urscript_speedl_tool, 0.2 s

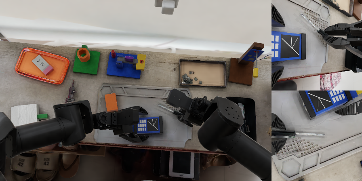R 175 1121 205, -24 96 10, 39 0 92, 14. L 42 1134 166, 74 67 2, 3 0 -100, 79. Camera 1155, 0 97 26, 100 0 0

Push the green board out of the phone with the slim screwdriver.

speedl(in_tool([0.010, 0.001, 0.014, -0.04, 0.01, 0.16]), a=5) # right
rq_move(255) # right
speedl(in_tool([0.000, 0.000, 0.000, 0.00, 0.00, 0.00]), a=5) # left
rq_move(38) # left
